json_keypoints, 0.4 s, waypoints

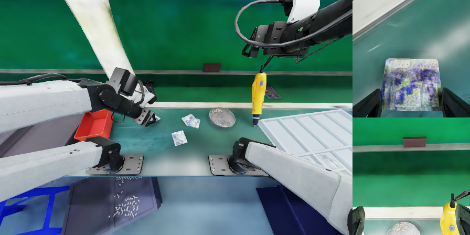R 277 -270 304, 82 3 -57, 2 -100 -2, 98. L 193 131 59, 37 -30 -88, -56 -82 4, 65. Camera -87 1 425, 61 0 -80, 0 -100 0
{"right": {"points": [177.7, -272.9, 372.1, 275.5, -210.8, 305.2, 277.6, -329.0, 303.0]}, "left": {"points": [148.5, 166.7, 164.4, 168.7, 96.0, 60.5, 216.6, 166.0, 56.9]}}

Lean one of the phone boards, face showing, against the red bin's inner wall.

{"right": {"points": [177.7, -272.9, 372.1, 275.5, -210.8, 305.2, 277.6, -328.9, 303.1]}, "left": {"points": [154.9, 251.7, 237.6, 133.2, 225.6, 117.3, 191.8, 264.8, 118.8]}}
